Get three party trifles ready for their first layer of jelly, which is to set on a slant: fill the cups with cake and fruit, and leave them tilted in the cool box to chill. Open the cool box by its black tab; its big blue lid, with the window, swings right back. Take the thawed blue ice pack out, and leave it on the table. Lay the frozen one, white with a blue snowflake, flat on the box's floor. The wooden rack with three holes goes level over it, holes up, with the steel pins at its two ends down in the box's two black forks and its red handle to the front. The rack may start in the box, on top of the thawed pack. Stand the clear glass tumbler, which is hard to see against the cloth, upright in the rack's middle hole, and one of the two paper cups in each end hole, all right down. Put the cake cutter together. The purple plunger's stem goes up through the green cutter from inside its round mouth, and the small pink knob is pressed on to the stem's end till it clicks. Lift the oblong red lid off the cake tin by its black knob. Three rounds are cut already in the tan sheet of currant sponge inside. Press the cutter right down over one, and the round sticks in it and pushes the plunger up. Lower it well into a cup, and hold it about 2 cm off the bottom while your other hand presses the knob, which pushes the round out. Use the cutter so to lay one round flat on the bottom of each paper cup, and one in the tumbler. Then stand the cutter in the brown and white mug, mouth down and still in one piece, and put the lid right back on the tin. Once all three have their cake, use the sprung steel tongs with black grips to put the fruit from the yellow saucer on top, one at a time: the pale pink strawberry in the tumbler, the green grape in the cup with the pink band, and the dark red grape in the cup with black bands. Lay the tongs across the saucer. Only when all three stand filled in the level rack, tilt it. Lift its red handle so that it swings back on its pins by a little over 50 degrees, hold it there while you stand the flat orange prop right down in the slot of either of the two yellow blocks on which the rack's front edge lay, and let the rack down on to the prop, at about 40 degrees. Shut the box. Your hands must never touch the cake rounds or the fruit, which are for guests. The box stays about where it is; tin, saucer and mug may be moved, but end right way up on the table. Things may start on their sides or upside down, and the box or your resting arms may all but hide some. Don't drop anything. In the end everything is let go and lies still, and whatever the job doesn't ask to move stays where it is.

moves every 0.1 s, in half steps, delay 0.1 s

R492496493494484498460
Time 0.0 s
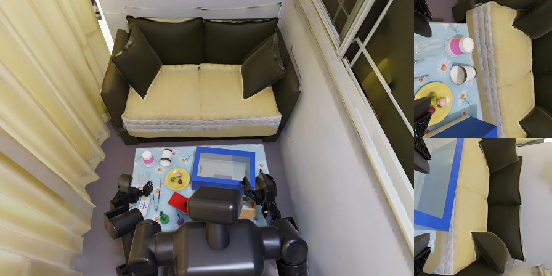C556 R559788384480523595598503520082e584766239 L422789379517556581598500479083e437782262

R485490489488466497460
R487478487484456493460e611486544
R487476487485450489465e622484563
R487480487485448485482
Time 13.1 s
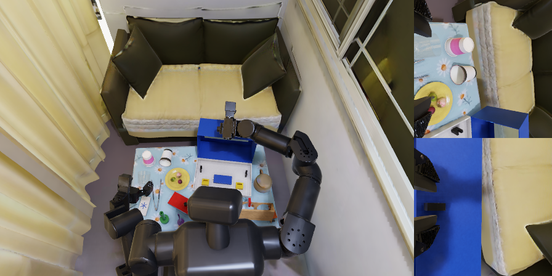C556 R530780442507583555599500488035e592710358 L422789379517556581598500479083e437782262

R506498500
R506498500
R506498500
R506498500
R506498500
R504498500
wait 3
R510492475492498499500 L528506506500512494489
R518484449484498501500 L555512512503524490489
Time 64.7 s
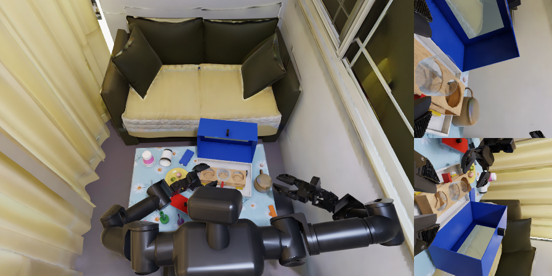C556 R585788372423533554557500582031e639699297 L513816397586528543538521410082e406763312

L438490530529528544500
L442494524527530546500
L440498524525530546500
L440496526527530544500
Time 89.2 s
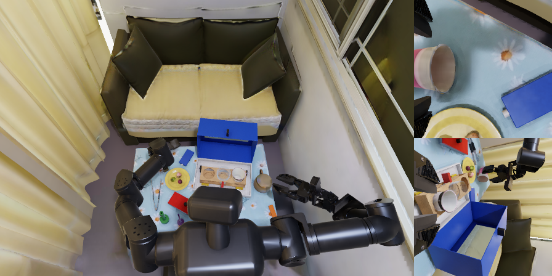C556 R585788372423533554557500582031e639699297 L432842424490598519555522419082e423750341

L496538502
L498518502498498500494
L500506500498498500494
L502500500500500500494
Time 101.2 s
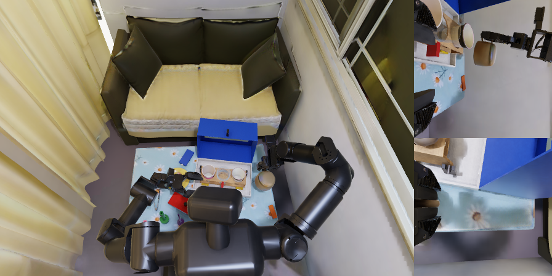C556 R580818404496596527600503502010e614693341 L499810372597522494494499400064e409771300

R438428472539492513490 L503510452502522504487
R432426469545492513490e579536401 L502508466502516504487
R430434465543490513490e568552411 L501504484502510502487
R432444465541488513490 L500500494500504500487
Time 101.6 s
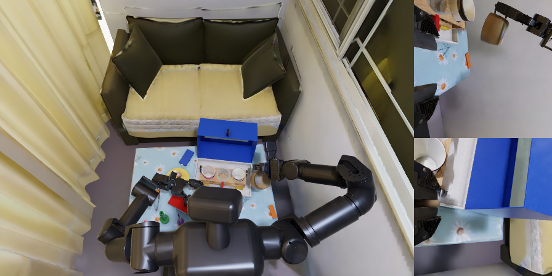C556 R568803399487581557599509510010e630697323 L499811362595525479478500402046e409771300

R436450469539486511490 L500500500500500500487
R438456466537484509490 L502500500500500500489
R438462466535480509490 L502500498500502500493
R439468462533478508490
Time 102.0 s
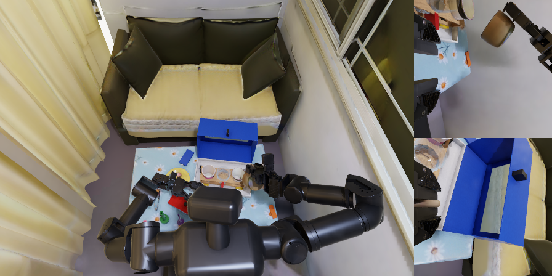C556 R556793394475560576596509525010e636706312 L499811362595525479478500402033e409771301

R435474461533472510490
R433478461533466510490
R437488461531462512490
R440496466529460512490
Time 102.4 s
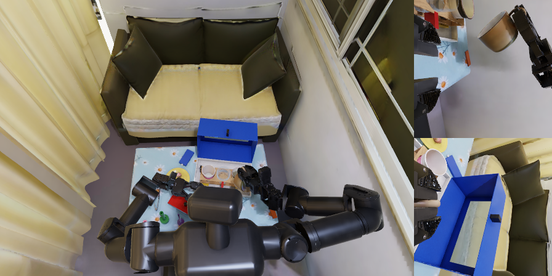C556 R542786387451537579586506550010e636712312 L499811362595525478478499402032e409771301

R442504468527456512490
R442508470525454514490
R446518474521454516490
R446522474519452517490
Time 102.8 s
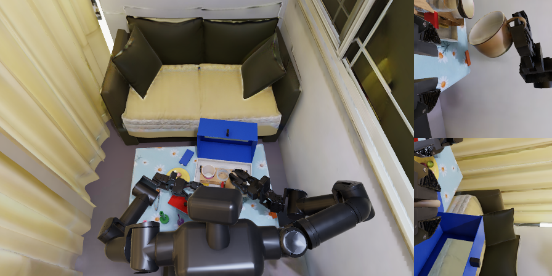C556 R529786380424516563564504576010e631718323 L499811362594525478478499403032e409771301

R450528476517454519490
R453532479517458519490
R457538479515462519490
R461540481513464519490
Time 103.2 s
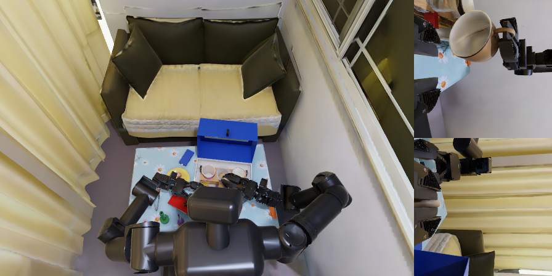C556 R519790375408500540540502592010e621728334 L499811362594525478478500403032e409771301

R471536488509472515490
R477528490507478511490
R488514495504488506490e485538491
R496506500e503518486
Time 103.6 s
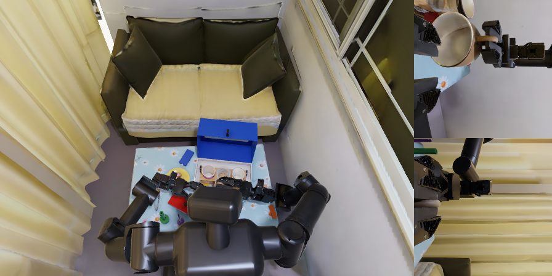C556 R513796371403489520520500598010e610742340 L499811362594525478478500403032e409771301

R504498506
R500496502
hold
hold
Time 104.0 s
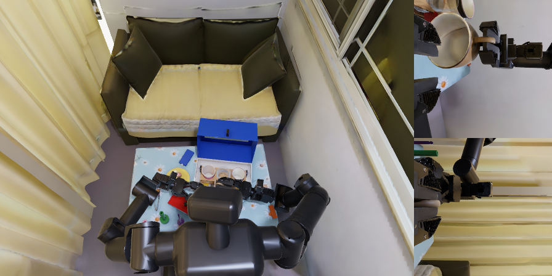C556 R513796372403489521521501598010e610743338 L499811362594525478478500403032e410771301

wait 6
L524508496500498498500
L547516491
L559518484
L555518484
L547512487
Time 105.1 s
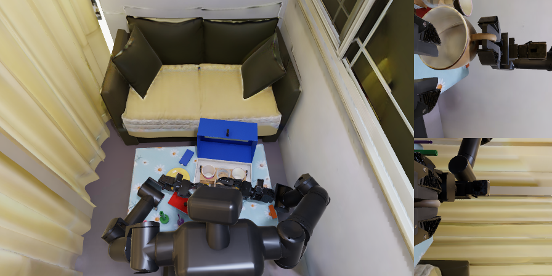C556 R513796372403489521521500598010e610744338 L509814361595524479479500402032e414774301

L543510487
L525506492500498500468
L508502495500498500468
L498502498500500500476
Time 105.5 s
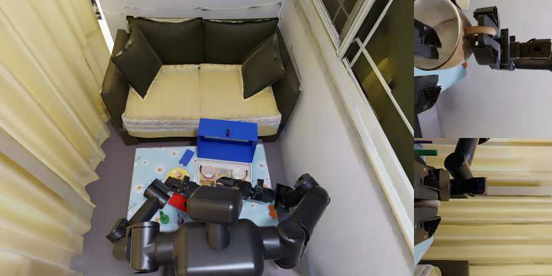C556 R513796372403489521521500598010e610744338 L514815359595524480479501402007e416775301

L498502498500500500494
L498502498498500500494
L498502498498500500494
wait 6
R500500500500500500526
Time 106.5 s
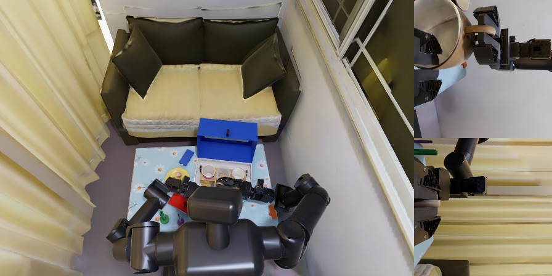C556 R514796372403489521521500598011e610744338 L514815359595523480479500402007e416776301

R500500500500500500526
R500500502500502500522
R500504504500502498510 L504494502
R502504504 L504494502
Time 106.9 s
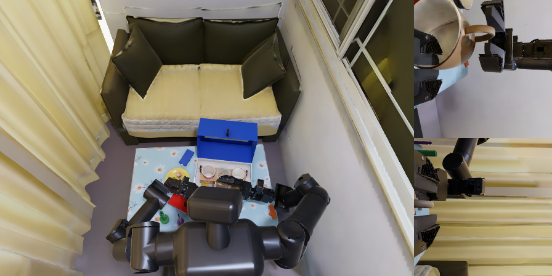C556 R513796371403488521521500598035e611743338 L514816359595524480479499402005e416776301

R502502504 L504494502
R502502504 L502494502
R502502504 L502494502
R518486499 L504494502
R536468495 L504494502
R539464493 L502494502
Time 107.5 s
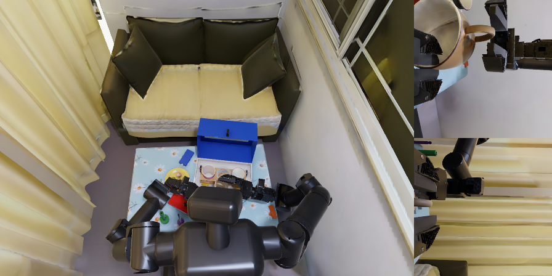C556 R517793371403489521521499598035e613741337 L514816359595524480479499402005e416776301

R531470492e540476471 L502494502
R514486495e528490476 L504494502
R504494500 L504494502
L502494502
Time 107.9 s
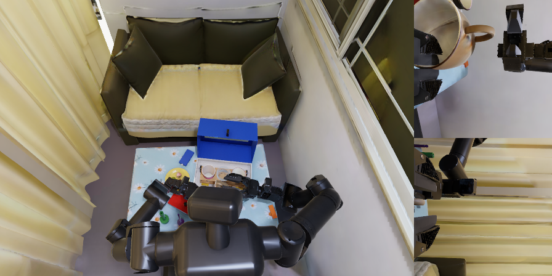C556 R521789371403489521521499598035e619737334 L514816359595524480479499402005e416776301

L502494502
L504494502
L504494502
L502494502
L502494502
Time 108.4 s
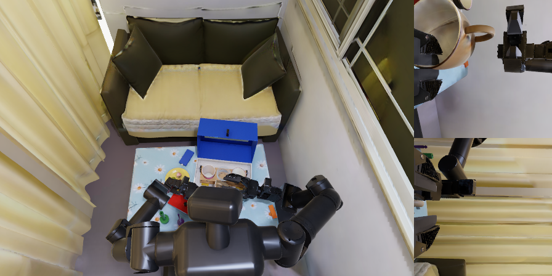C556 R521789370403489521521500598035e619737333 L514816359595524480479499402005e415775300

L504494502
L504494502
L502494502
L502494502
L504494502
L504494502
L502494502
L502494502
L504494502
L504494502
L502494502
L502494502
L504494502
L504494502
L502494502
L502494502
L504494502
R526494496 L477488506
R551488490 L453480513
R583478494507492486500 L430462529505500512496
R598470499512484475500 L425448539508500523496
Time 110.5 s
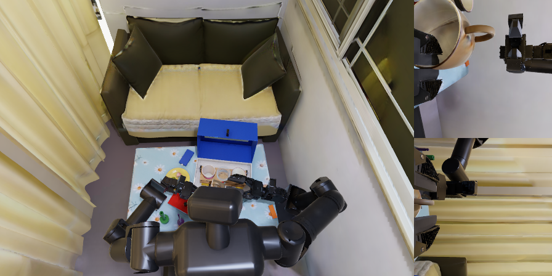C556 R528788368402491520520500598035e623734329 L508815360594526479479498402005e412773301

R611466512512484467500e565414428 L412430556516500535496
R612470508509482465500e558428416 L405428562517500545496
R617476514504484468500 L395438569518500551496
R619486516500484470500 L393452571518500551496e465442542
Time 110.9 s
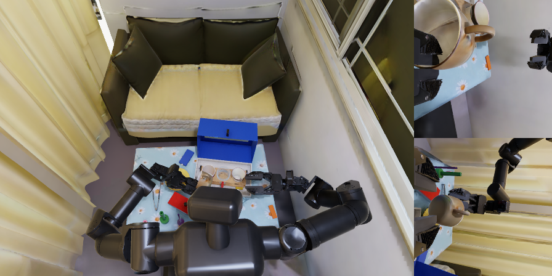C556 R553783368401515505503492600035e634719316 L487803371581556482479500402005e399760306

R623506517496488474500 L389470572518500555496e479450541
R623514519496492478500 L389478574518500555496
R603522513493494481500 L387496574518500555496
R587524512493496485500 L387510572516500555496
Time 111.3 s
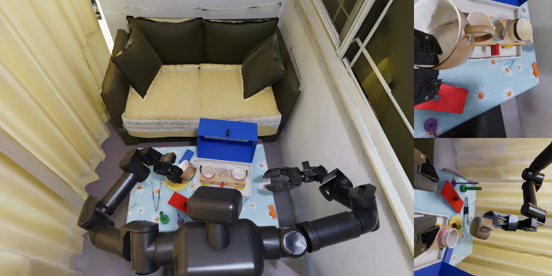C556 R573785369404528496495496600035e636715311 L467801382557581489478502402005e395751313

R562520508495496490500 L389528568514500555496
R548518505496496494500 L391536569516500553496
R526508506 L397550563514502551496
R512506503 L400558559513502549496
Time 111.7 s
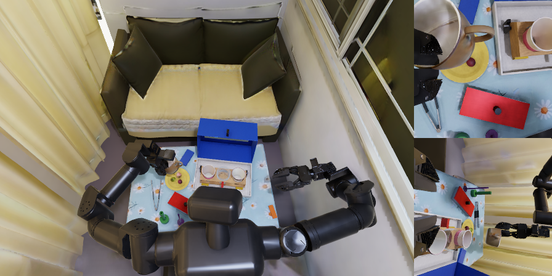C556 R583787370405532493492500600035e635716314 L444808396522598498477503403005e395746319

R500500500500500500500 L500500500500500500496
R500500500 L500500500500500500496
R498494498 L485502513505502508496
L479510513503498508496
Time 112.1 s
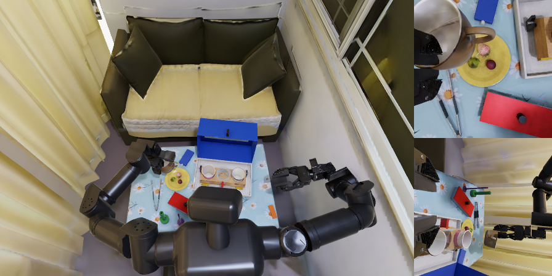C556 R583787370405531493492501600036e635716314 L436813399509600501477503403005e397746321

L502496504
L502494506
L500496506
L500496506
L500496506
L500496504
R474500500 L481506519505500512496
R448502498 L460516529508498525496
R428496497 L443538538512496535496
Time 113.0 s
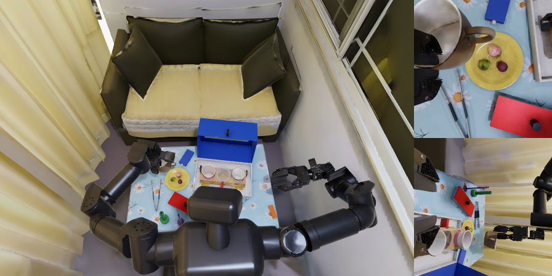C556 R578788370406532493492500600036e635715314 L432815402501600504477504403005e398747323

R426496497 L437554544513496541496
R436494498 L447558536512496535496
R450496496 L460552529510498529496
R472496498 L468536522507498521496
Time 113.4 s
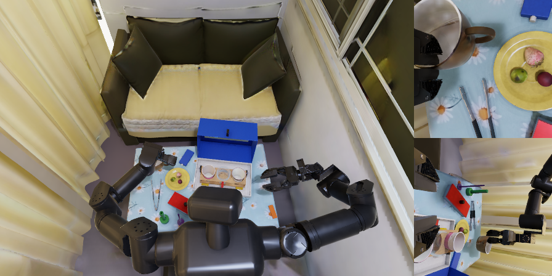C556 R566787369405532493493500600036e636714314 L421826409476596512478507403005e403749326

R488498497 L479528515503498514496
L489510511504498506496
L496500506
L498496504
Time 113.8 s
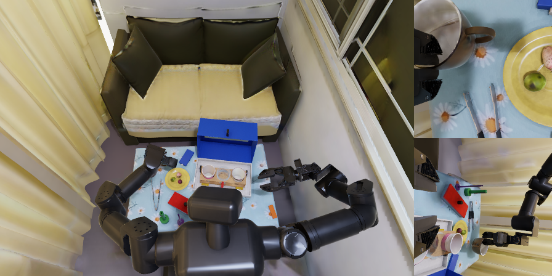C556 R565787369405532493492500600036e636714314 L419830411471595513479507403005e405751327

L498496504
L498496504
L498496504
L498498504
L500498502
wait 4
L498502500501500492496
L498506498503500484496
L494520496503500486496
L496534494501500490496
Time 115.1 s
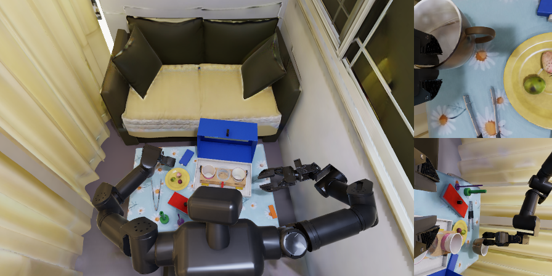C556 R565787369405532493492500600036e636714314 L418830412477596515479511403005e404751326

L501540492
L500540494
L504526496
L502512496
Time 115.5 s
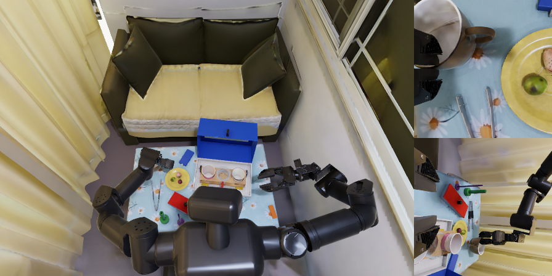C556 R565787369405532493492500600036e636714314 L418837411480597516480512403005e404752325

L500504498
L502504498
L502504498
L502504498
L502504498
L502504498
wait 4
L500500498500500500524
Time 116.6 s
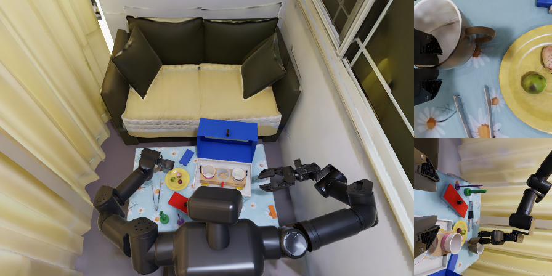C556 R565787369405532493492500600036e636714314 L418837411480597515480511403005e404752325

L500500498500500500524
L500500498500500500520
L498500498500500500509
hold
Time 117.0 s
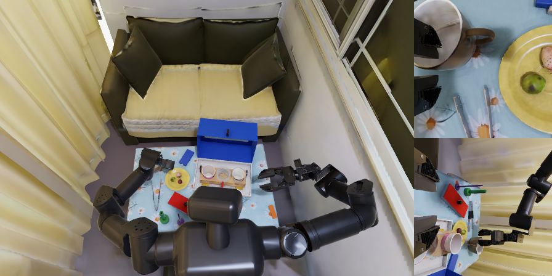C556 R565787369405532493492500600036e636714314 L418837411480597516479511403027e404752325

hold
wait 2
L504476496
L508448495
L513420491500502498512
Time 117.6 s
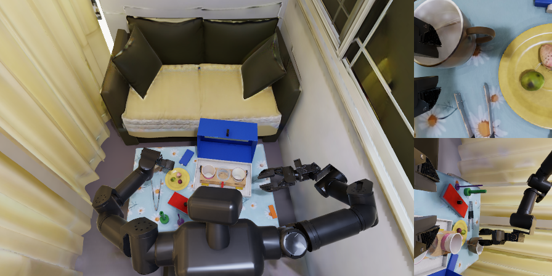C556 R565787369405532493492500600036e636714314 L419835410480597515479510403028e403751324

L515406485498502494512
L519428451490506475510
L522454421483512459500
L515476401479512452500
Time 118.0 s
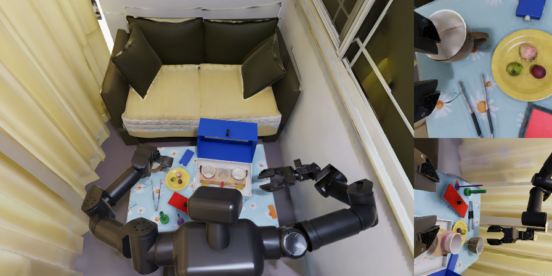C556 R565787369405532493492500600036e636714314 L423820402493599510477508403039e395746319

L517484399479512450500
L517492397477514450500
L515496397475514452500
L515508397475512452500
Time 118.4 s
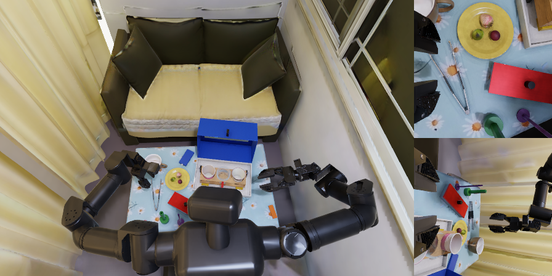C556 R565787369405532493492500600036e636714314 L428817381529596493468503405040e386739307

L517516397477512452500
L515526397475512452500
L515530397475512452500
L514532409479510458500
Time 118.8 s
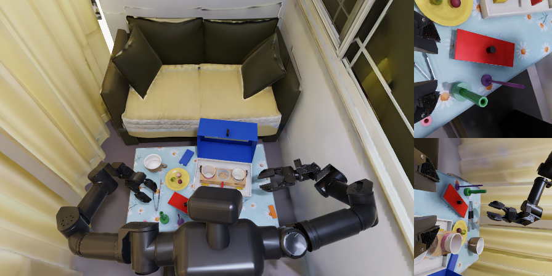C556 R565787369405532493492500600036e636714314 L432819359561574473458501409040e385741301

L514532419480508465500
L512524443486506475500e524546500
L509522459489504481500
L505510482495502490500
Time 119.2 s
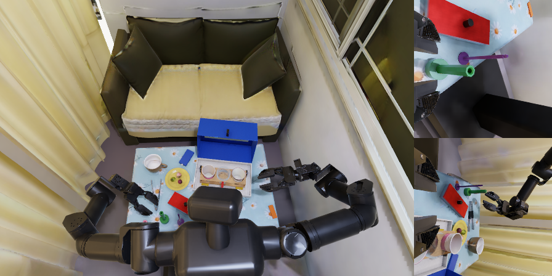C556 R565787369405532493492500600036e636714314 L435823346572558462453500412040e388749300

L500504496
hold
hold
hold
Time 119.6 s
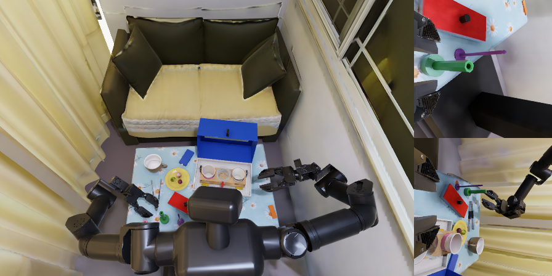C556 R565787369405532493492500600036e636714314 L435824345573556461453500412040e390751300

L519512493
L537526487
L548536473
L548538469
L538532473
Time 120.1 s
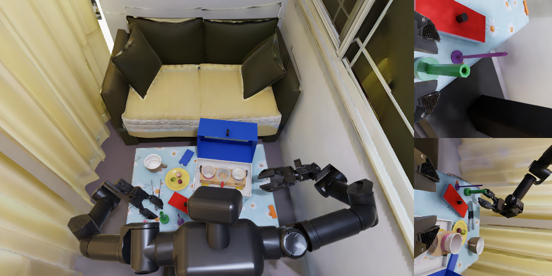C556 R565787369405532493492500600036e636714314 L443830343573557462454500411040e391752299

L528524478
L515512487500500500467
L507506490500500500467
L500502494500500500474
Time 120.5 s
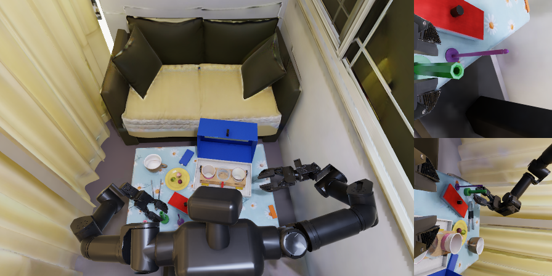C556 R565787369405532493492500600036e636714314 L446832341573557462454501411020e391754298

L498502496498500500487
L498502496498500500487
L500502496500500500487
L500504496
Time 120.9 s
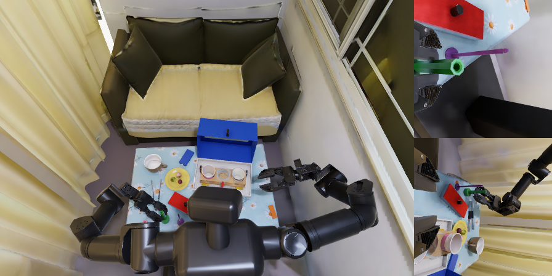C556 R565787369405532493492500600036e636714314 L446832341573556462454501411020e391754298

L500504496
L500502496
L500502496
L500502496
L500502496
L498502496
L498502496
L498502498
L498502498
hold
L498502498
L498502498
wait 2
L500478498
L500454498
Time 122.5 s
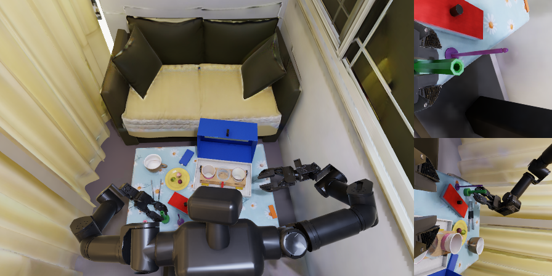C556 R565787369405532493492500600036e636714314 L446832340573556462454500411020e390752298

L500430502
L502420502
L510412501500502498490
L516410499500506498490
